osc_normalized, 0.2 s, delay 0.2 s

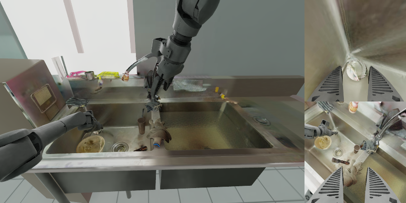R 552 -4 235, 39 21 -90, 67 -74 11, 69. L 754 461 -187, 62 24 -75, 35 -94 -1, 80. Base. Camera 45 27 474, 86 0 -50, 1 -100 1

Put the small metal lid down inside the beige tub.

[0.000, 0.000, 0.000, 0.000, 0.000, 0.000, -0.17, 0.001, 0.000, -0.057, 0.000, 0.000, 0.000, -0.33, 0.000, 0.000, 0.000]
